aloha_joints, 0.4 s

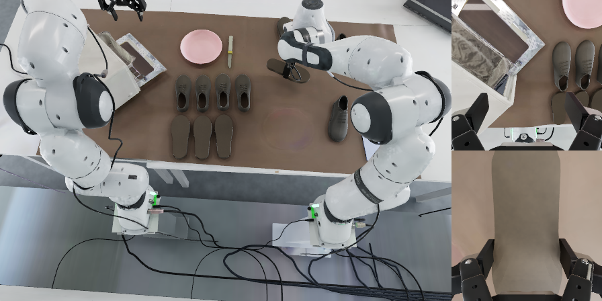R joints 14 13 5 -113 -1 126 -46, 559 -208 83, -3 0 -100, 92 -39 -3, 72. L joints -4 2 1 -90 -2 89 1, 555 409 332, -8 -3 -100, 0 -100 3, 88. Camera -180 20 1085, 33 2 -94, 6 -100 0
[-0.067, 0.040, 0.009, -1.566, -0.040, 1.547, 0.012, 1.00, 0.237, 0.219, 0.090, -1.977, -0.013, 2.199, -0.805, 0.81]

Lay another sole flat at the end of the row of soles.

[-0.067, 0.040, 0.009, -1.566, -0.040, 1.547, 0.012, 1.00, 0.257, 0.077, 0.153, -2.173, -0.017, 2.274, -1.105, 0.37]
